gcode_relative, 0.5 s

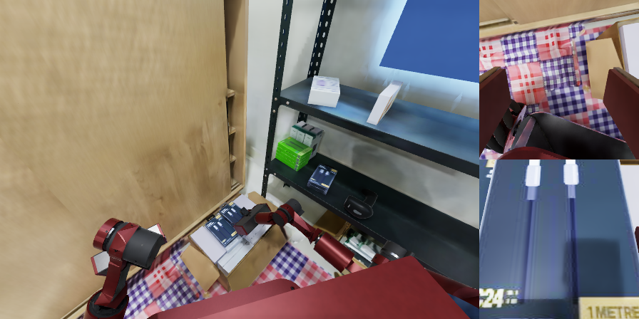R 606 -142 269, 58 36 -73, 53 -85 0, 92. L 426 216 473, 32 12 -94, 36 -93 0, 59. Base. Head -14 40. Camera 89 -14 1087, 74 -18 -64, -24 -97 0

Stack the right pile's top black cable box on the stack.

T1 G91 G1 X0.0 Y0.0 Z0.0 A0.0 B0.0 C0.0 S69.8
T2 G91 G1 X0.0 Y0.0 Z0.0 A0.0 B0.0 C0.0 S59.7
